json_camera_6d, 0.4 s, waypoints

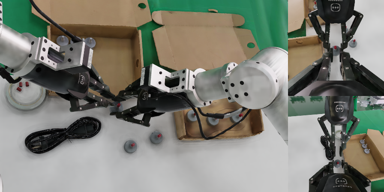R -63 27 825, -70 17 69, 9 -94 33, 32. L -82 8 770, 50 32 80, -7 94 -33, 15. Camera 865, 26 -30 -92
{"right": {"position": [-0.063, 0.027, 0.825], "rotation": [-0.705, -0.297, -0.644, 0.093, -0.939, 0.332], "gripper": 0.032}, "left": {"position": [-0.082, 0.008, 0.770], "rotation": [0.862, -0.104, -0.496, -0.074, 0.942, -0.327], "gripper": 0.015}}

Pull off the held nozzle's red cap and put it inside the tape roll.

{"right": {"position": [-0.065, 0.026, 0.825], "rotation": [-0.704, -0.286, -0.650, 0.078, -0.941, 0.329], "gripper": 0.000}, "left": {"position": [-0.082, 0.007, 0.770], "rotation": [0.862, -0.104, -0.495, -0.074, 0.942, -0.327], "gripper": 0.014}}
